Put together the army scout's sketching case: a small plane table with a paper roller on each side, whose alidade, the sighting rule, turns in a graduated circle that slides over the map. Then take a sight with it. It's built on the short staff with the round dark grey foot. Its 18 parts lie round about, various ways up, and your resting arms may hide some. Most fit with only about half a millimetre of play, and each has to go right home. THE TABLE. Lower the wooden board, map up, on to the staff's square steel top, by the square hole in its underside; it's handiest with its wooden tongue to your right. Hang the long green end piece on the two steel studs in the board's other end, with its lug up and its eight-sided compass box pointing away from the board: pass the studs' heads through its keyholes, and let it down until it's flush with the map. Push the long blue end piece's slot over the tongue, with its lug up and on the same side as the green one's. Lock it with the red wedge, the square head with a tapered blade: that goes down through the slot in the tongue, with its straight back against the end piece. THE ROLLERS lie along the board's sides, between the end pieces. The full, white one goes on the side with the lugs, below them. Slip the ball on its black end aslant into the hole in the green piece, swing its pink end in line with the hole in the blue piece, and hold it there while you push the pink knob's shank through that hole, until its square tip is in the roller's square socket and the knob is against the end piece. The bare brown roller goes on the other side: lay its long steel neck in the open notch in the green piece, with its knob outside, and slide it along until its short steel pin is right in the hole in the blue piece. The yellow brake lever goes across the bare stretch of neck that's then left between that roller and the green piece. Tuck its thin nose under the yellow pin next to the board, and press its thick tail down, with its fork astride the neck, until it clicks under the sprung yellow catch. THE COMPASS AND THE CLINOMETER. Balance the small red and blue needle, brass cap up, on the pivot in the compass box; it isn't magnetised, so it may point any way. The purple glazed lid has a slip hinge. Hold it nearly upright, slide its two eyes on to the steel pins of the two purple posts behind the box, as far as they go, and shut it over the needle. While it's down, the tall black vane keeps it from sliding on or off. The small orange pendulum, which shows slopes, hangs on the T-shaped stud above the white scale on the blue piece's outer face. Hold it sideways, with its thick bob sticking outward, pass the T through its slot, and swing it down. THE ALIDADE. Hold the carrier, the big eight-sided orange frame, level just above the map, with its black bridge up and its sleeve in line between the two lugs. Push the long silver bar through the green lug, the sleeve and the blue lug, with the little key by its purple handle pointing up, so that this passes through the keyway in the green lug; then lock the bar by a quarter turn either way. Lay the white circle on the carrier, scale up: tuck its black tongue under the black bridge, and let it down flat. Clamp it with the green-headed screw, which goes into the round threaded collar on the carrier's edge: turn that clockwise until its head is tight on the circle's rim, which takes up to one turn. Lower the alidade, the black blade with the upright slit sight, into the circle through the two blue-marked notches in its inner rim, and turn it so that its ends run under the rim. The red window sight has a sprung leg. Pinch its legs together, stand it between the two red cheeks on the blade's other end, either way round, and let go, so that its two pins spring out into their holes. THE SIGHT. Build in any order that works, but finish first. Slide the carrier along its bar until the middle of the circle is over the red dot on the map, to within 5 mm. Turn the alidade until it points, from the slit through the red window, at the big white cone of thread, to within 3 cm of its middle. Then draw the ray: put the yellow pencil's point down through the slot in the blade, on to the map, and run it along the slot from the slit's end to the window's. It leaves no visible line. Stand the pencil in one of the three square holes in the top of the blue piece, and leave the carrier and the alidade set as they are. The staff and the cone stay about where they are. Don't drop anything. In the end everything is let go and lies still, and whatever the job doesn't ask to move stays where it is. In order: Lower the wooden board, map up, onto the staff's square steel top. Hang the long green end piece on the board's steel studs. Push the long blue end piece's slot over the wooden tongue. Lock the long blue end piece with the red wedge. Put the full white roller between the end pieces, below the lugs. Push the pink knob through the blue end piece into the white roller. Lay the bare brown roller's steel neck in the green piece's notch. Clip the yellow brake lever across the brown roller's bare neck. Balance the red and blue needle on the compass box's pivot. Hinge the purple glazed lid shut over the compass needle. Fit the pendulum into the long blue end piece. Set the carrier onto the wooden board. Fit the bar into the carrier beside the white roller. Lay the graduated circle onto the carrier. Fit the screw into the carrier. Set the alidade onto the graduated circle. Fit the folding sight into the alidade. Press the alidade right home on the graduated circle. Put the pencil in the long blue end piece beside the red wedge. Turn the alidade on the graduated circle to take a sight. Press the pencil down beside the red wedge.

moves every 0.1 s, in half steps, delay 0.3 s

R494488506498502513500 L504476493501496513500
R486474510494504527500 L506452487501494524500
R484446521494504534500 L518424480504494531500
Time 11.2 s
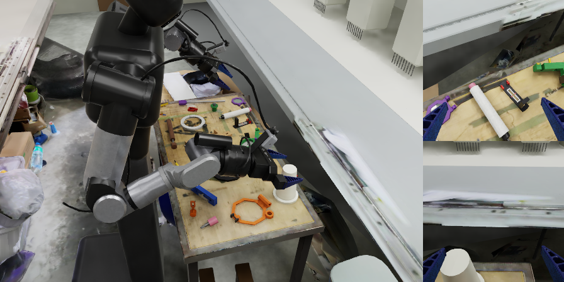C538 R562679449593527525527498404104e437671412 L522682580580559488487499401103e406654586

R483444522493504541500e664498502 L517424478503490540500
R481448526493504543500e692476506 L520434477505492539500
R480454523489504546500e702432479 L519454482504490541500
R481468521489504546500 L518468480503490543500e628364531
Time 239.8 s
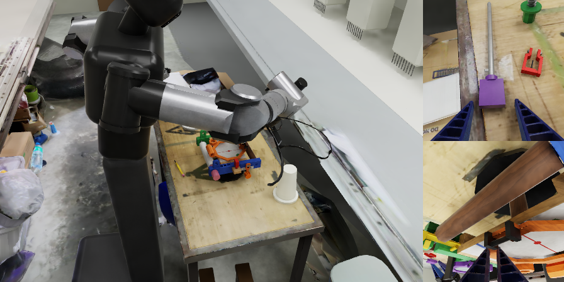C538 R521698504456586525451500413009e518622436 L466722608586551508509500400047e379631573

hold
L500502500500500500460
L500502500500500500460
L500502500500500500468
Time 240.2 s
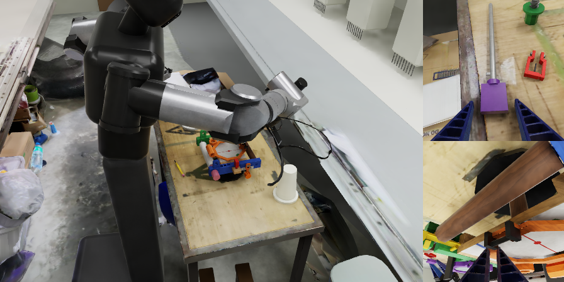C538 R521698504456586525451500413009e518622436 L467722609586551508509500400047e379632574

L500502500500500500473
L500502500500500500472
L497502501500500500472
hold
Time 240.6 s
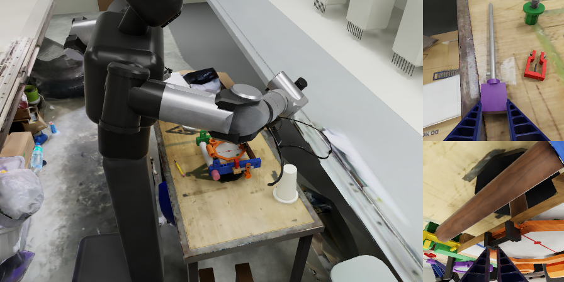C538 R521698504456586525451500413009e518622436 L467723609586550508509500400028e379632574

hold
hold
hold
L498472499
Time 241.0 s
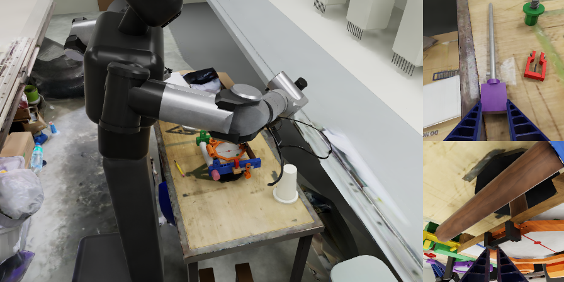C538 R521698504456586525451500413009e518622436 L467723609586550508509500400028e379632574

L499444497
L513436477511522490490
L520444458520540484490
L516458453523544484490e501516491
L515466455524546482490e506524494
L518468457523546479490
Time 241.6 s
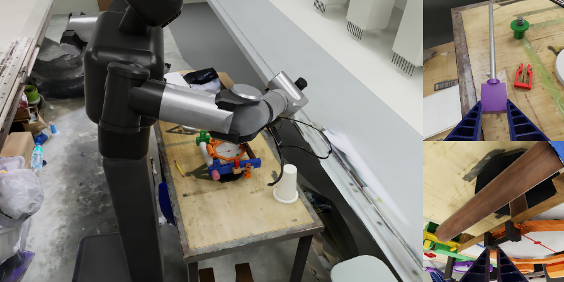C538 R521698504456586525451500413009e518622436 L468713605588547502499505400028e377627573

L520468455525546480490
L518468454524546482490
L517468452524546482490
L517466452524548482490
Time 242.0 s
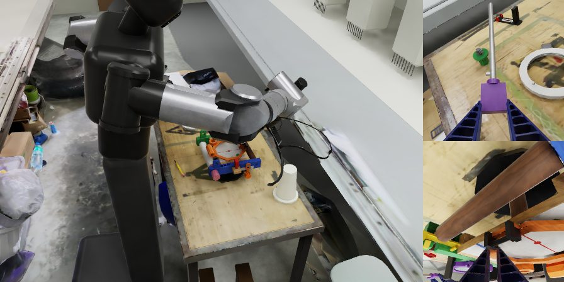C538 R521698504456586525451500413009e518622436 L471706593590536475464528411028e379630575

L517466452524548482490
L519466453525548480490
L518466450523548479490
L518466450522548481490
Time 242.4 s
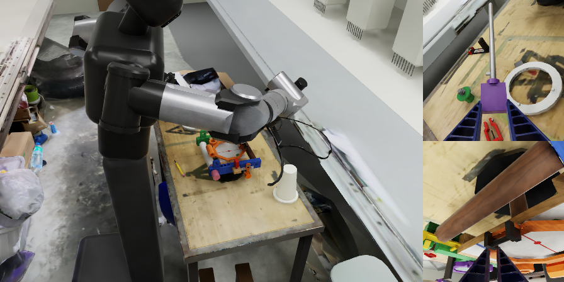C538 R521698504456586525451500413009e518622436 L473701584582533454443546431028e382631579

L517466449524548482490
L517474449520538484490
L516486450513528487490
L514500457506516494490
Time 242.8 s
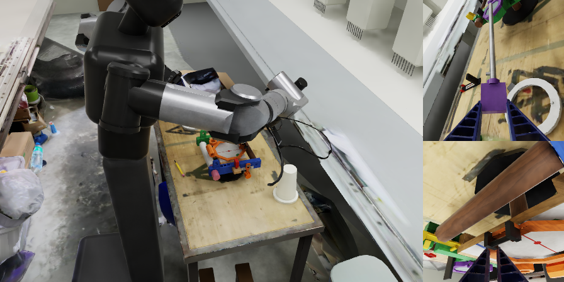C538 R521698504456586525451500413009e518622436 L476696574567533434432563463028e387631586

L512508463501506498490
L505504477
L504498491
L502496497
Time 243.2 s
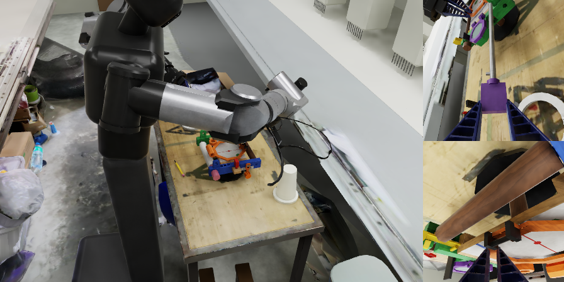C538 R521698504456586525451500413009e518622436 L479695566557536426432570481028e389631589

L502496497
L502496497
L502496497
L502496497
L502496497
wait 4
L499500502
hold
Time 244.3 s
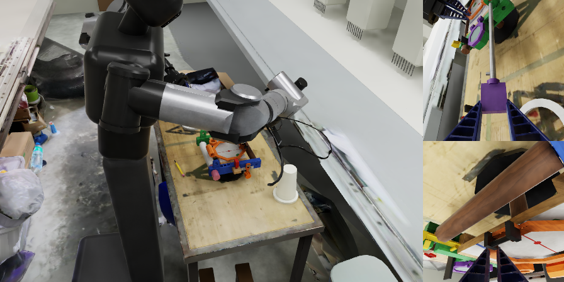C538 R521698504456586525451500413009e518622436 L479695564557535426432571481028e389631589

L499500497
L500500493
L500500493
L499502494
L501502496
L501502496
L499502494
L500502493
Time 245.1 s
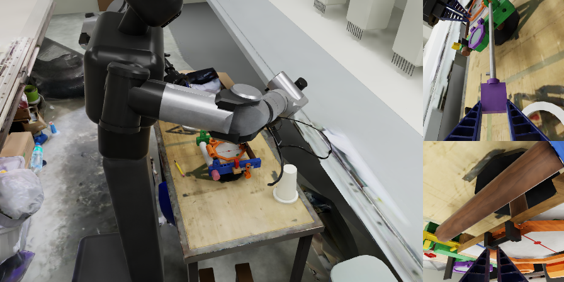C538 R521698504456586525451500413009e518622436 L480695562557535426432571481028e389631589

L500500493
L500500500
L500500500
hold
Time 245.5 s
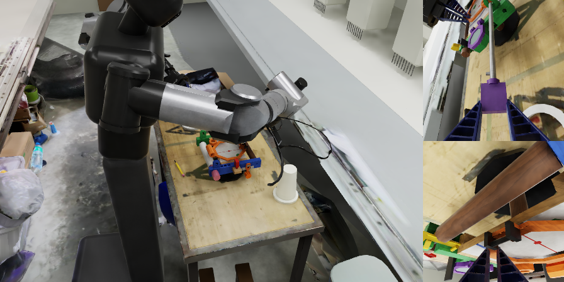C538 R521698504456586525451500413009e518622436 L480695561557535426432571481028e389631589

hold
hold
L498500503
L497500508
L497500508
L499502504
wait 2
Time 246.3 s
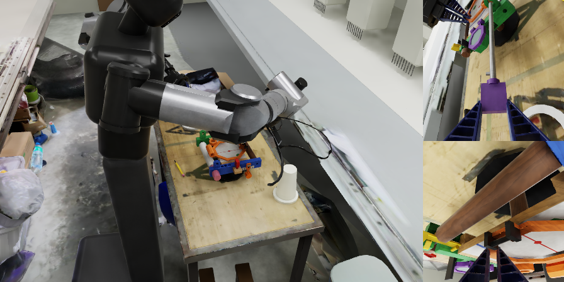C538 R521698504456586525451500413009e518622436 L480695562557535426432570481028e389631589

L497500501
L494502501501498503490
L494502498
L495500497498498503490
L496500495
L499500494
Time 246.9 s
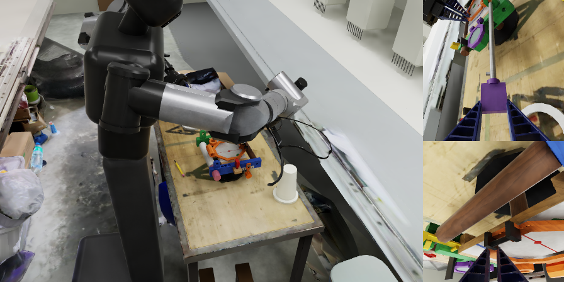C538 R521698504456586525451500413009e518622436 L479695562557536426431570480028e389631588

L500498493
L502500494
L501500491
L502500489
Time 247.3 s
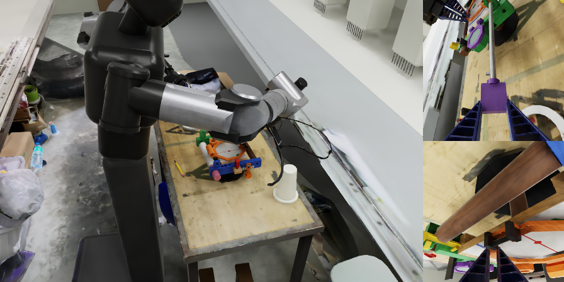C538 R521698504456586525451500413009e518622436 L479695561557536426431569479028e388630588

L502500489
L502500489
L502500489
L502500489
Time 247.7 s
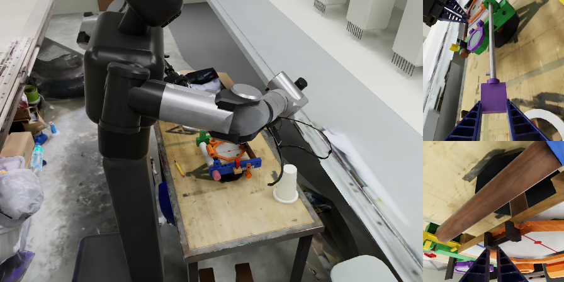C538 R521698504456586525451500413009e518622436 L479695559557536426431569479028e388630588

L503500488
L502500487
L500500488
L502500489
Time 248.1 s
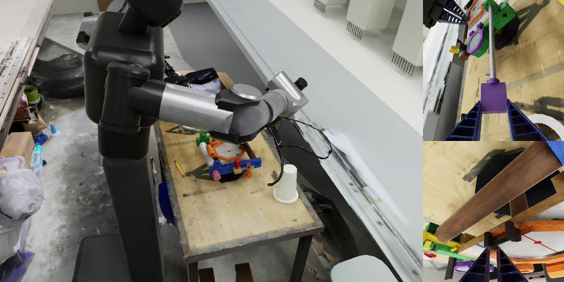C538 R521698504456586525451500413009e518622436 L480695557557536426430569479028e388630588

L502500489
L502500489
L502500489
L502500489
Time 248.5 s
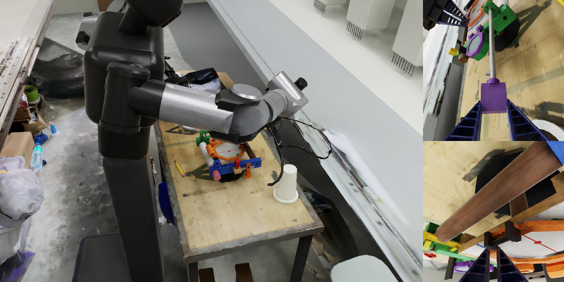C538 R521698504456586525451500413009e518622436 L480695555557536426430569479028e387631587

L502500489
L503500488
L502500487
L502500489
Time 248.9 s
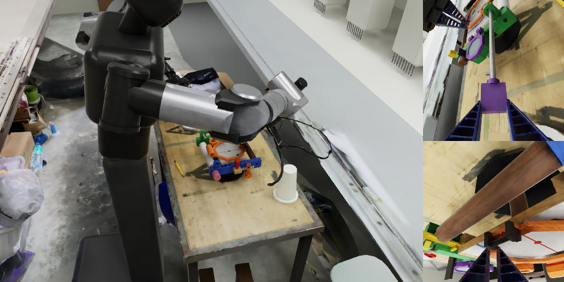C538 R521698504456586525451500413009e518622436 L481695553557536426430569479028e387631587

L502500489
L502500489
L502500489
L502500489
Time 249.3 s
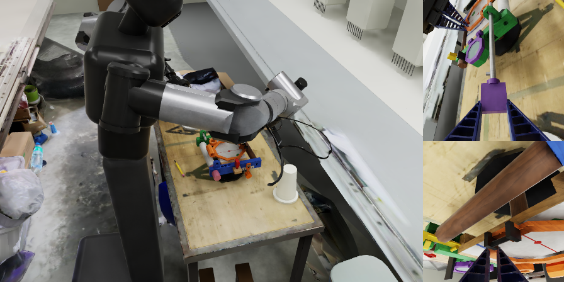C538 R521698504456586525451500413009e518622436 L482695551557536426430569479028e387631587

L503500488
L503500488
L502500489
L502500489
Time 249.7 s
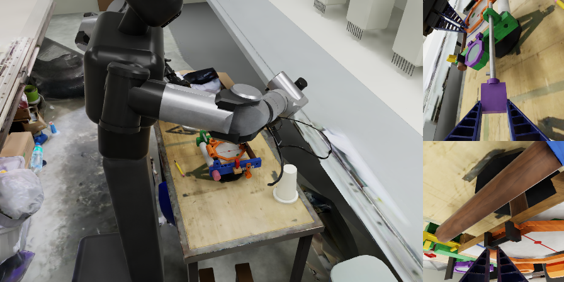C538 R521698504456586525451500413009e518622436 L482695549557536426430569479028e387631587

L503500488
L503500488
L502498489
L502498489
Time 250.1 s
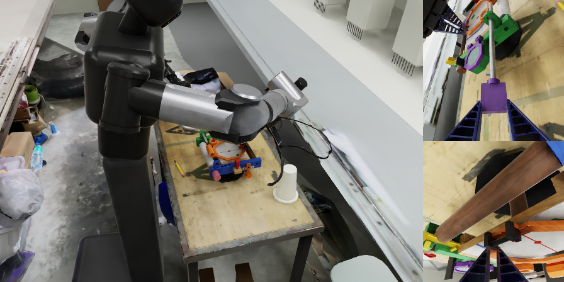C538 R521698504456586525451500413009e518622436 L483695547557536426430569479028e387631586

L502500489
L503500492
hold
hold
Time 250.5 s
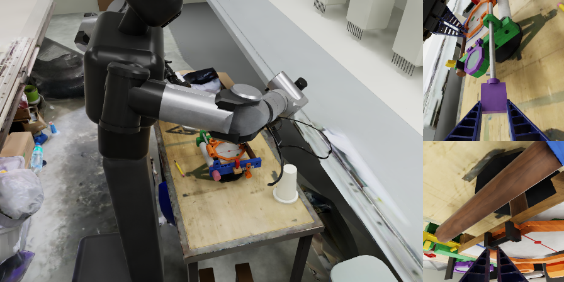C538 R521698504456586525451500413009e518622436 L483695545557536426430569479028e387631586

hold
hold
R502500501501498503491
R502500501501496506491
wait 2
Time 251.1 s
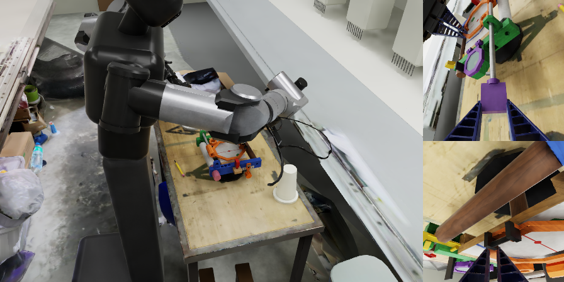C538 R521698504455586525452500412009e518622436 L484695544557536426430569479028e387632586

hold
hold
hold
hold
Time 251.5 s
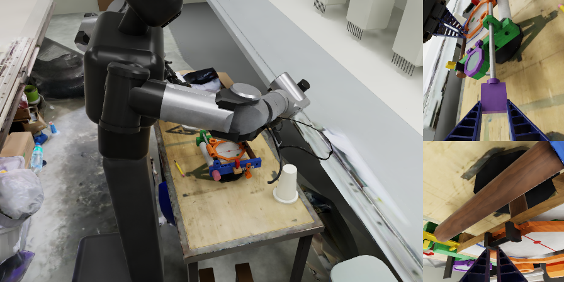C538 R521698504453585524453499412009e518623438 L484695544557536426430569479028e387632586

L502500497
L503500492
L502500494
L502500497
L502500497
L502500497
L501500496
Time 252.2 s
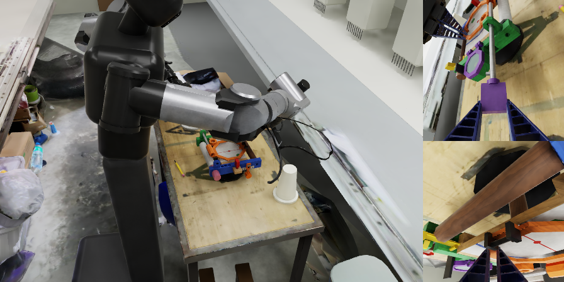C538 R521698504453585524453499412009e518623438 L484695543557536426430569479028e387632586

L502500494
L502500494
L503500492
L503500492
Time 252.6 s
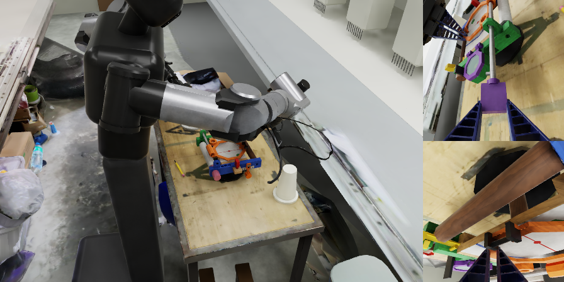C538 R521698504453585524453499412009e518623438 L484695542557536426430569479028e387632586

L504500491
L503498495
L502498494
L503500492
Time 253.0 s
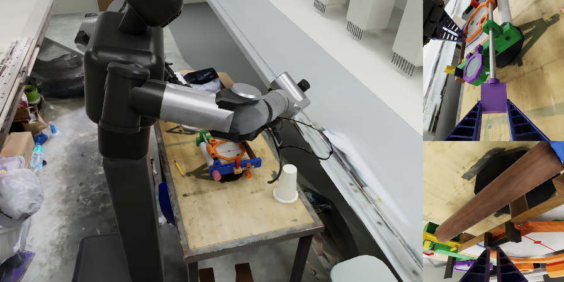C538 R521698504453585524453499412009e518623438 L485695541557536426430569479028e387632586

L504500491
L502498494
L502498494
L504500491
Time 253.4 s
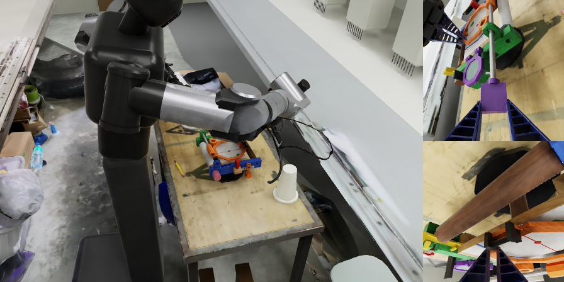C538 R521698504453585524453500412009e518623438 L485695539557536426430569479028e387632586

L504500491
L502498494
L502498494
L503498492
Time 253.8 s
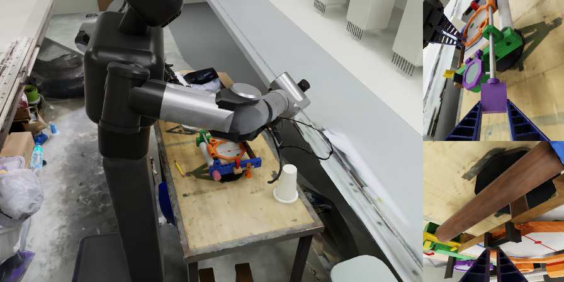C538 R521698504453585525453500412009e518623438 L486695537557536426430569479028e388633586

L504500491
L503498492
L502498494
L503500492
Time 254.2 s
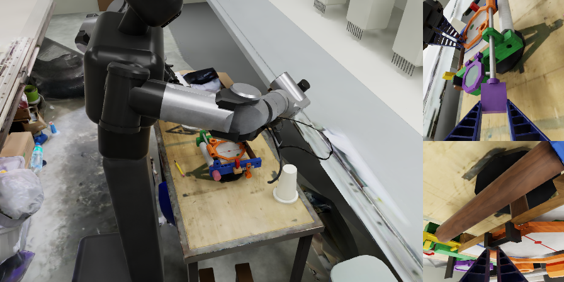C538 R521698504454585525453500412009e518623438 L486695536557536426430569479028e388633586

L504500491
L502498494
L502498494
L504498491
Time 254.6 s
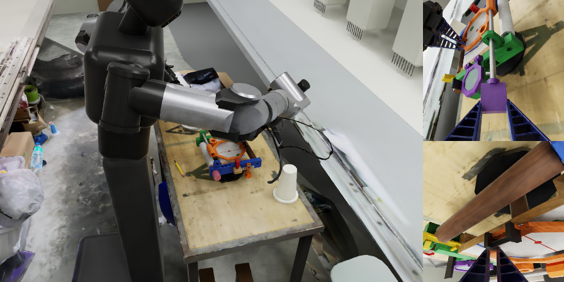C538 R521698504454585525453500412009e518623438 L487695534557536426430569479028e388633586

L505498489
L502498494
L502500494
L503500492
